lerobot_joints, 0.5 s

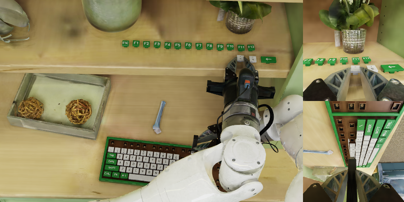R joints -163 64 99 -53 -69 27 -65, 545 -156 122, 10 72 -69, -99 13 -1, 15. L joints 23 -112 -29 -62 -61 24 68, 634 -238 363, 98 -12 -17, -12 -99 1, 15. Camera 9 -17 1196, 53 -1 -85, 0 -100 2
{"right_j1.pos": -162.7, "right_j2.pos": 64.2, "right_j3.pos": 98.9, "right_j4.pos": -53.3, "right_j5.pos": -69.3, "right_j6.pos": 26.7, "right_j7.pos": -65.2, "right_grip.pos": 17, "left_j1.pos": 23.3, "left_j2.pos": -112.5, "left_j3.pos": -29.1, "left_j4.pos": -62.5, "left_j5.pos": -61.4, "left_j6.pos": 24.4, "left_j7.pos": 67.9, "left_grip.pos": 17}

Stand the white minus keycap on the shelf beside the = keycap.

{"right_j1.pos": -162.7, "right_j2.pos": 64.2, "right_j3.pos": 98.9, "right_j4.pos": -53.3, "right_j5.pos": -69.3, "right_j6.pos": 26.7, "right_j7.pos": -65.2, "right_grip.pos": 0, "left_j1.pos": 23.6, "left_j2.pos": -112.3, "left_j3.pos": -29.1, "left_j4.pos": -63.7, "left_j5.pos": -61.5, "left_j6.pos": 25.0, "left_j7.pos": 68.9, "left_grip.pos": 34}
